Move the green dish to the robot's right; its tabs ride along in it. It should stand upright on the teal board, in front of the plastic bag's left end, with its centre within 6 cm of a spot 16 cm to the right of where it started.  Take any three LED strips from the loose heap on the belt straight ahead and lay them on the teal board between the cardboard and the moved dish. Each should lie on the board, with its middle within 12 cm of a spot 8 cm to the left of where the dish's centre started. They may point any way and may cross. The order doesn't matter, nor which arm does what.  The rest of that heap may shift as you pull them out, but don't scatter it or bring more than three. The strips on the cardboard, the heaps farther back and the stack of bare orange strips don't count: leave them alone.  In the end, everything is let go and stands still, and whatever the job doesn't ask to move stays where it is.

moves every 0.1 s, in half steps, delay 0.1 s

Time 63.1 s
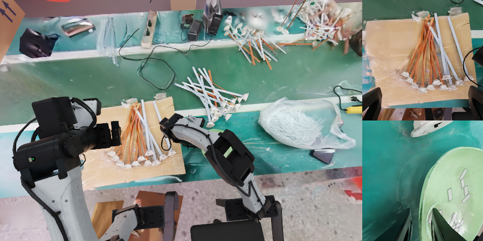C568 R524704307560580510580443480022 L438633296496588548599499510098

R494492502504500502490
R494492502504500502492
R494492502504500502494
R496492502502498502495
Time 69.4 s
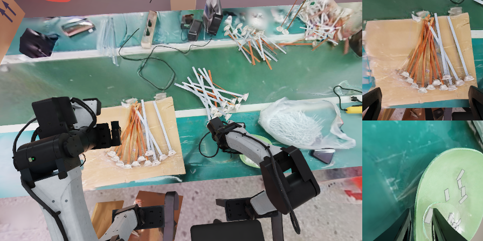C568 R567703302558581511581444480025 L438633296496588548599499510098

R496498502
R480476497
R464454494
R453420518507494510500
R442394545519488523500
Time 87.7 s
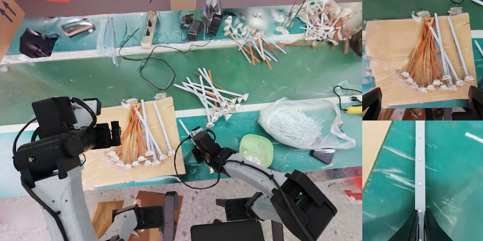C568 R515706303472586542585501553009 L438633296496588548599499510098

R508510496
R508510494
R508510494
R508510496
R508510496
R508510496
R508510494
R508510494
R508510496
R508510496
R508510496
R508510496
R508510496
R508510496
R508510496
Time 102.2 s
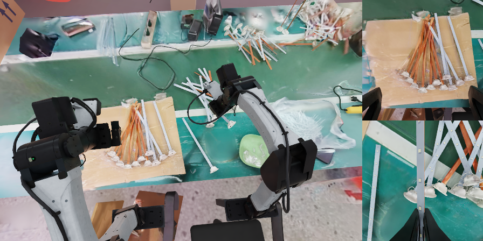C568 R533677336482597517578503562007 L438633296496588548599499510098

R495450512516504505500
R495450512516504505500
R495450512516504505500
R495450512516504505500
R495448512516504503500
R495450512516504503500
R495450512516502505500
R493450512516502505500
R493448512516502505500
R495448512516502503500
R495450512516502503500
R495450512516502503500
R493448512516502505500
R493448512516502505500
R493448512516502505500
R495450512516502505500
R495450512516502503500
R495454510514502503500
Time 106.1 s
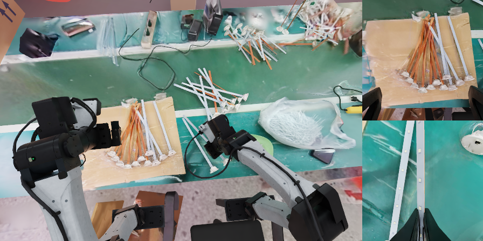C568 R529695301481596521577501563007 L438633296496588548599499510098

R503536488
R502530492
R502528498
R502528496
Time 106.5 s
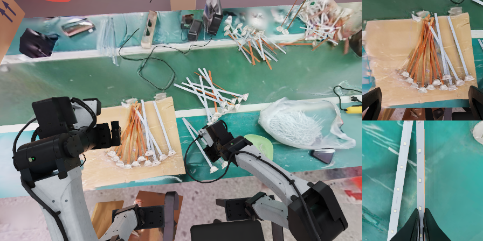C568 R529700299481596523578500562007 L438633296496588548599499510098

R504528496
R504528496
R502526498
R502526496
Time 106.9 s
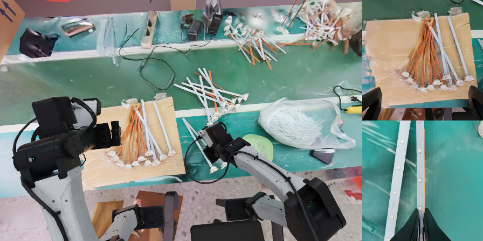C568 R529703299481596523578500562007 L438633296496588548599499510098

R502520496
R504516494
R504514494
R504514494
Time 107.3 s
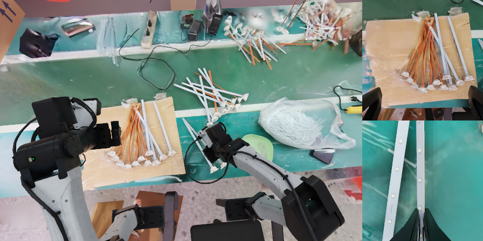C568 R529704300481595523578500562007 L438633296496588548599499510098

R504514494
R504514492
R504514492
R504512492
R506512494
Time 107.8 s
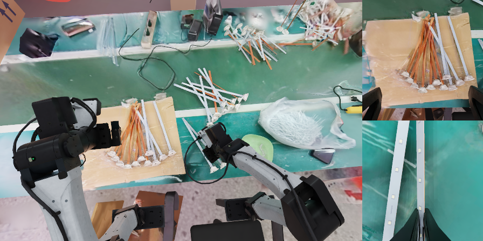C568 R529705300481595524579500562007 L438633296496588548599499510098

R506512494
R506510494
R506510494
R506508494
R506508494
R506508494
R506508494
R506508494
R506508494
R504508494
R504506494
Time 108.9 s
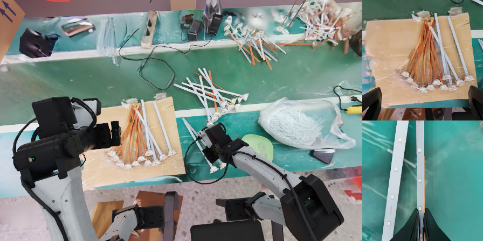C568 R529705299481595524579500562007 L438633296496588548599499510098

R504506494
R504506494
R504506494
R504506494
R504506494
R504506494496500500517
R504506494496500500517
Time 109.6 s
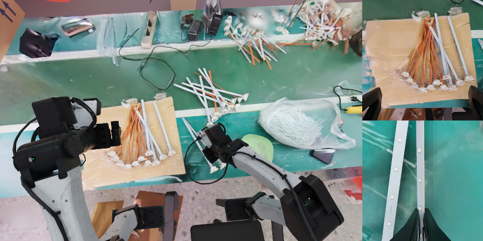C568 R529706299482596524579500562010 L438633296496588548599499510098

R500500500498500500510
R496494504
R496494504
R494494504
R489466511510498508500
R485440519517498515500
R486398537515490515500
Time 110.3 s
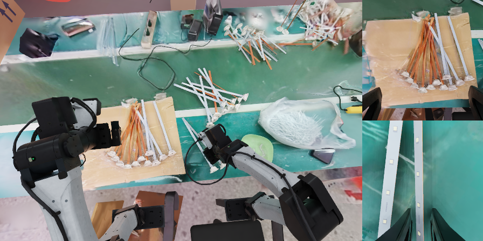C568 R530706298484596523579499561023 L438633296496588548599499510098

R487364557515482513500
R479372591515476515500
R474392611519472517500
R483426605511470513500
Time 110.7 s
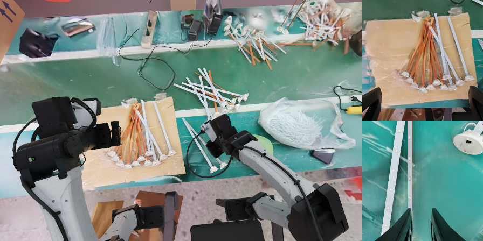C568 R531693305482595524577499564023 L438633296496588548599499510098

R487450599508470508500
R487454603510470508500
R487454605511472511500
R488456579511476511500
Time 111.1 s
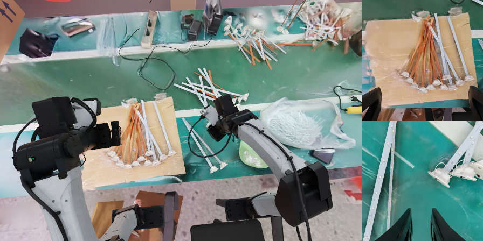C568 R532690319480596520571500571023 L438633296496588548599499510098

R488458581511476511500
R489456590512476509500
R491458608512476509500
R492460582512480509500
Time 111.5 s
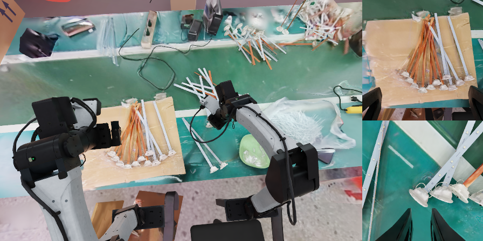C568 R532690330478596517565501576023 L438633296496588548599499510098

R492460582511480511500
R494458588511478511500
R497458608511478511500
R496464582512480509500
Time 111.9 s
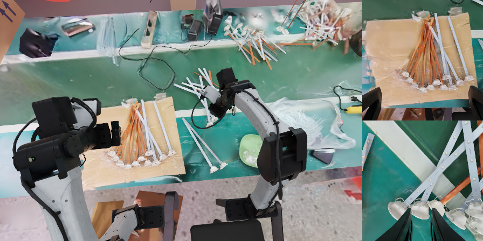C568 R533689342477596514560503580023 L438633296496588548599499510098

R494470582514480509500
R494470580511480511500
R496474586513480511500
R500478576511482511500
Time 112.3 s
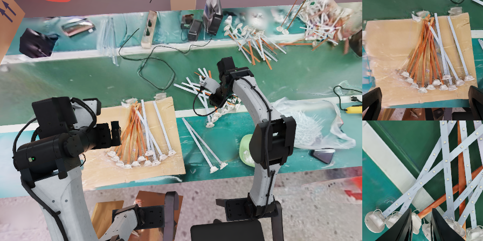C568 R533690353476596512554503584023 L438633296496588548599499510098

R497474556512486509500
R492478542514488509500
R492484532513490511500
R493488526511492511500
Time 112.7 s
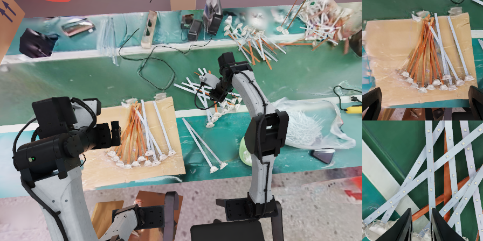C568 R534692359476596511551503586023 L438633296496588548599499510098

R495492528509492510500
R497498522508494508500
R497500524508494508500
R497496524510494508500
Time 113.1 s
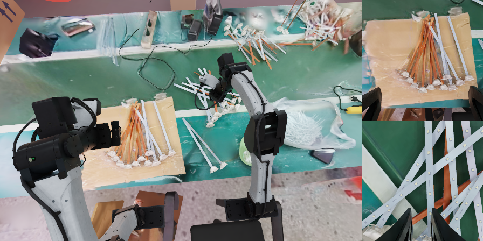C568 R534694360475596511549503587023 L438633296496588548599499510098

R497496522508494508500
R497494518508496508500
R497490516508496508500
R499486516508496508500
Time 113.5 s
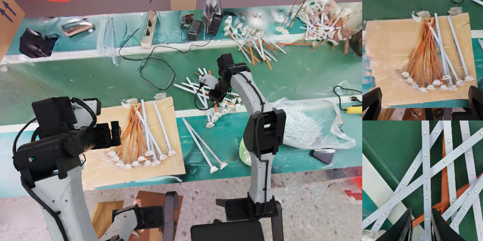C568 R533696361475596512549502587023 L438633296496588548599499510098

R499482514508496508500
R497482516508496508500
R497482516508496508500
R497480516508496508500
R497480516508496508500
R497480516508496508500
R497480516508496508500
R497480516508496508500
R497482516508496506500
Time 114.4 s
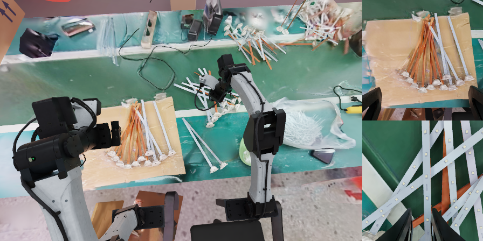C568 R533696361474596511549503587023 L438633296496588548599499510098

R497482514508496506500
R495484512506498504500
R495484510506498502500
R495484510
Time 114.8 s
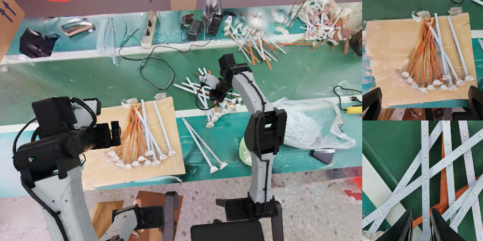C568 R534696361472595512548503588023 L438633296496588548599499510098

R497484510
R497484510
R497484510
R497484510
R497484510
R497486510
R498490508
R498494504
